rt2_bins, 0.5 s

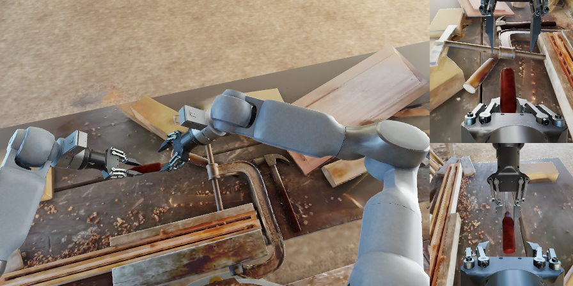R 480 70 204, 7 68 -73, 99 -11 0, 63. L 493 142 152, -6 -68 -73, -100 9 0, 28. Camera 107 1 965, 45 -12 -88, -25 -97 0

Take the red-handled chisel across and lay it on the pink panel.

0 128 129 126 128 128 128 101 128 127 128 128 128 127 255
